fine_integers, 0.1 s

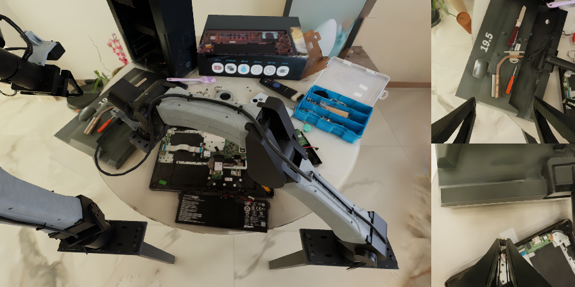R 260 236 65, 21 40 -89, 88 -47 0, 10. L 323 433 209, 49 -4 -87, -8 -100 0, 71. Camera -77 -2 556, 57 5 -82, 5 -100 -3
25961,23617,6508,-24338,-14661,-5746,1035,32261,43342,20927,30164,-1187,7934,7061

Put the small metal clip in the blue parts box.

26231,24183,8921,-23994,-14440,-6276,0,32260,43345,20923,30180,-1177,7919,7048
